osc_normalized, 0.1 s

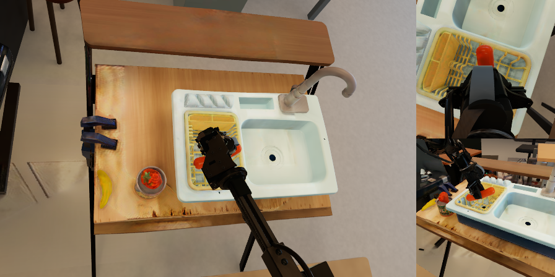R 338 22 75, 14 -38 -91, -94 -33 0, 21. Camera 141 253 738, 32 -29 -90, -8 -96 28

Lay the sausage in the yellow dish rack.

[-0.001, 0.009, -0.040, 0.048, 0.024, -0.001, 1.00]
